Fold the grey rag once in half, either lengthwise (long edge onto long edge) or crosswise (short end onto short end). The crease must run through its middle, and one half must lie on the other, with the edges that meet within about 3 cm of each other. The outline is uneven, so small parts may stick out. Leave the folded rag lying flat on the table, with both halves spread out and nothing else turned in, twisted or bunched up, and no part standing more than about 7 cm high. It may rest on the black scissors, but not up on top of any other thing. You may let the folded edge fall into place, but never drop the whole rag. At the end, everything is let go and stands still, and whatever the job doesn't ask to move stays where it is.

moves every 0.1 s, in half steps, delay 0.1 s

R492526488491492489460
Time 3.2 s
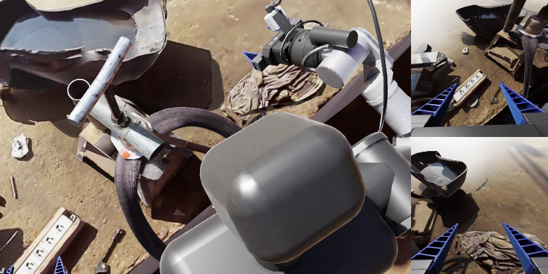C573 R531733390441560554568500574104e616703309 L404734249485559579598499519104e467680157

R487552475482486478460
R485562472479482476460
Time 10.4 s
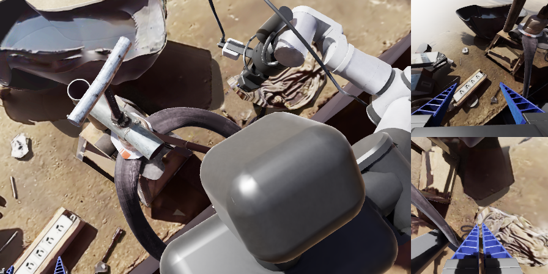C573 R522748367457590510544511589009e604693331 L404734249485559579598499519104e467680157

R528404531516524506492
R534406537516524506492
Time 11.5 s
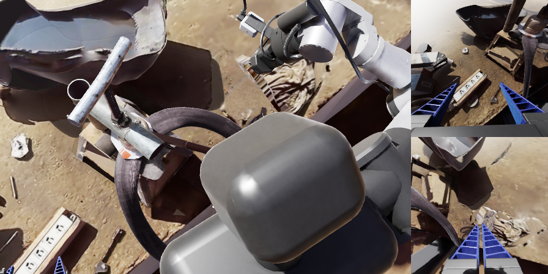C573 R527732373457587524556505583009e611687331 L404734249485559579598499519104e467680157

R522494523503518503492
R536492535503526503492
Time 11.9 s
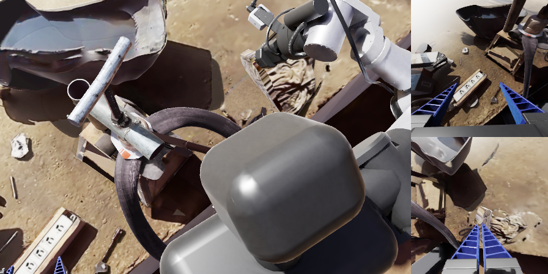C573 R534731379460586532570506571009e613687329 L404734249485559579598499519104e467680157

R556494551503532503492
R541494538503522503492
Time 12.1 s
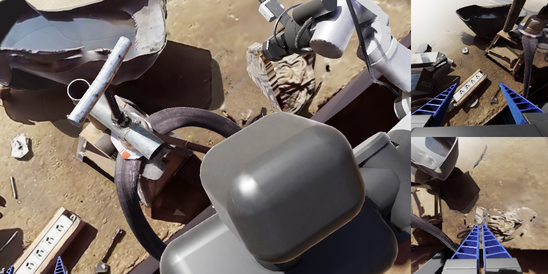C573 R539730384463585538578506562009e615687327 L404734249485559579598499519104e467680157

R543498533500514503492
R556504540499514501492
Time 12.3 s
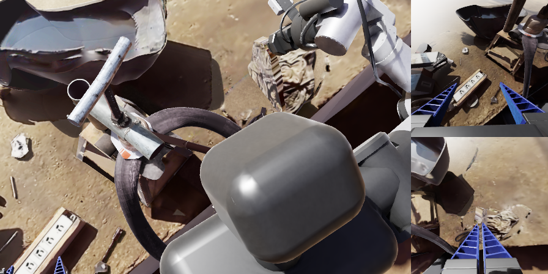C573 R543730387464584539581507559009e616687326 L404734249485559579598499519104e467680157

R562506542499516501492
R560510541499514501492
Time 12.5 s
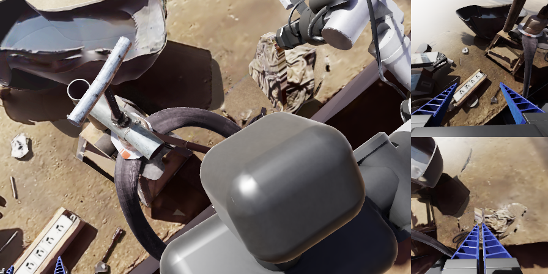C573 R549730392466585541584508554009e618686325 L404734249485559579598499519104e467680157

R560516541497512500492
R560520538496510502492
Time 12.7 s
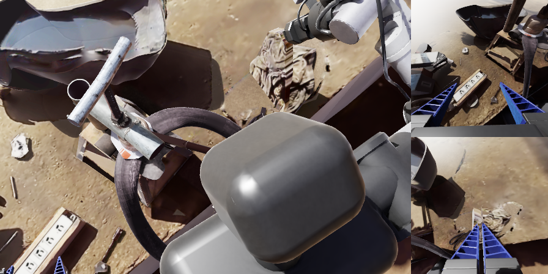C573 R555732396467585541586508551009e619686323 L404734249485559579598499519104e467680157

R556526537496510502492
R556534537496512502492
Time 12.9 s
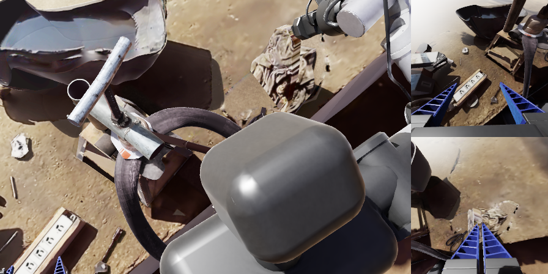C573 R561734400468585541587509548009e619687323 L404734249485559579598499519104e467680157

R553538537494512503492
R551544533492514503492
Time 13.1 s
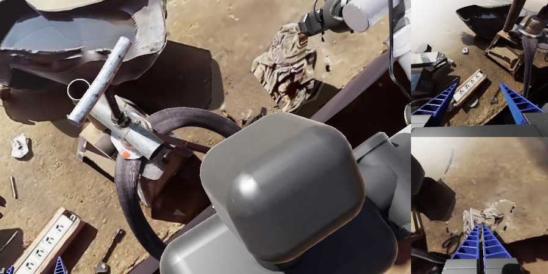C573 R567738403469586541589511544009e619687323 L404734249485559579598499519104e467680157

R547548532492514503492
R541550529493510502492
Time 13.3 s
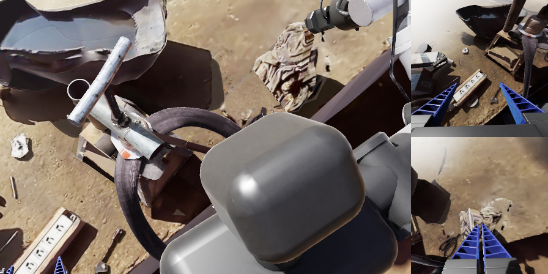C573 R571743407470587540591513540009e618688323 L404734249485559579598499519104e467680157

R540552528492512503492
R538554526490514502492
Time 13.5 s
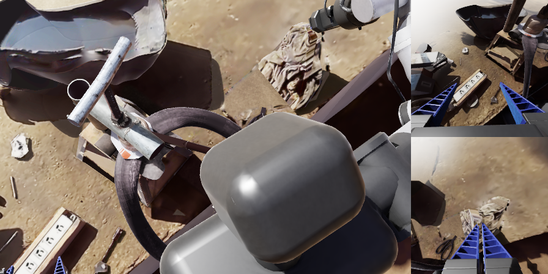C573 R576748410471588539592515536009e616689325 L404734249485559579598499519104e467680157

R534554522489512501492
R522536515492508500492
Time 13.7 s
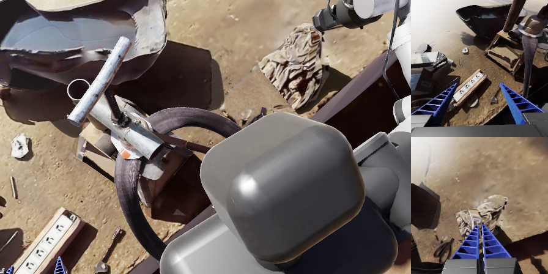C573 R579753412473589536594516531009e614690327 L404734249485559579598499519104e467680157

R517528510493506499492
R516528512493506499492
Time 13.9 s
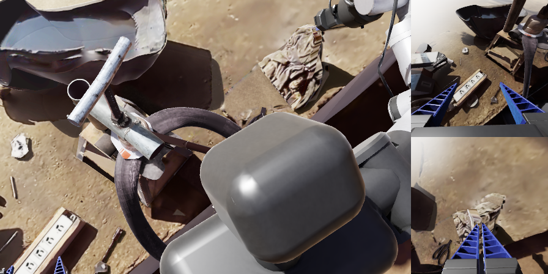C573 R581756413473590535594517529009e611690329 L404734249485559579598499519104e467680157

R517528510493508499492
R513524509494506500492
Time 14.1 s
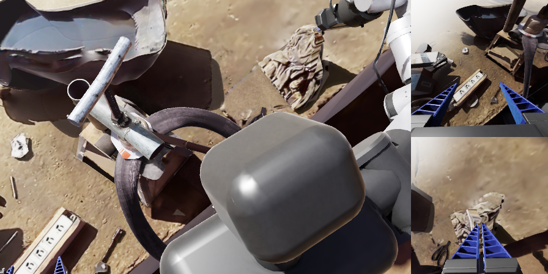C573 R583759414475591533595517525009e610689330 L404734249485559579598499519104e467680157

R510520507496504499492
R509516505
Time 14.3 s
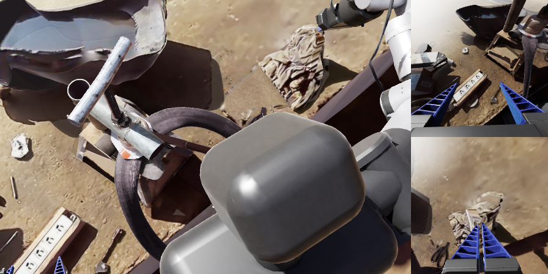C573 R584760415475591532596518524009e608689332 L404734249485559579598499519104e467680157

R507514504497502500492
R507514504497502500492
